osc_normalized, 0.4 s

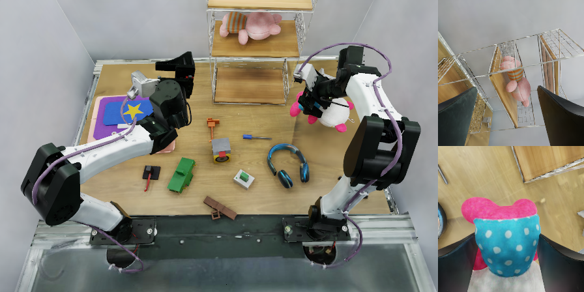R 394 -316 154, 45 45 -77, 87 -43 25, 73. L 401 87 320, 99 14 2, 1 -24 97, 81. Camera -167 -19 861, 49 2 -87, -1 -100 -2

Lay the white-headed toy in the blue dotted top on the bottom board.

[0.037, 0.321, 0.106, -0.093, -0.305, 0.090, 0.22, 0.000, 0.000, 0.000, 0.000, 0.000, 0.000, -0.99]
